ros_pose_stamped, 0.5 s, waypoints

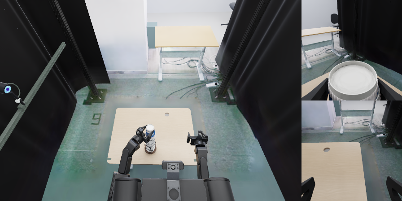R 444 -233 307, 93 0 -36, -1 -100 -1, 99. L 450 115 369, 76 -65 -3, -65 -76 0, 62. Camera -110 75 1416, 62 3 -78, 1 -100 -2
right_pose: {position: {x: 0.4440, y: -0.2334, z: 0.3074}, orientation: {x: -0.825, y: 0.007, z: -0.565, w: 0.002}}
right_gripper: {position: 0.0993}
left_pose: {position: {x: 0.4499, y: 0.1152, z: 0.3688}, orientation: {x: 0.674, y: -0.246, z: 0.654, w: 0.242}}
left_gripper: {position: 0.0621}

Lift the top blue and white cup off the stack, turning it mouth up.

left_pose: {position: {x: 0.4488, y: 0.1134, z: 0.4443}, orientation: {x: 0.667, y: -0.247, z: 0.659, w: 0.245}}
left_gripper: {position: 0.0603}
